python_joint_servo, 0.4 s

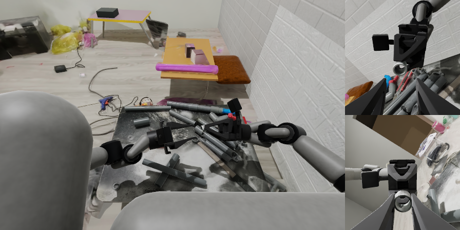R joints 3 47 -15 -112 69 43 -64, 410 -42 176, 2 99 17, 52 13 -85, 20. L joints -19 58 -57 -104 0 -45 -8, 393 13 176, 24 -97 0, -82 -21 -53, 36. Torso joints 160. Base. Camera 63 58 611, 68 2 -73, 1 -100 -2
right.servo_j([0.060, 0.828, -0.254, -1.948, 1.208, 0.747, -1.108])
right.gripper.move(0.020)
left.servo_j([-0.326, 1.004, -0.995, -1.815, -0.005, -0.791, -0.143])
left.gripper.move(0.036)
torso.move(0.160)
base.move(0.000, 0.000, 0.000)

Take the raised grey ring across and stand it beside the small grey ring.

right.gripper.move(0.015)
left.servo_j([-0.326, 0.972, -0.993, -1.809, -0.006, -0.765, -0.143])
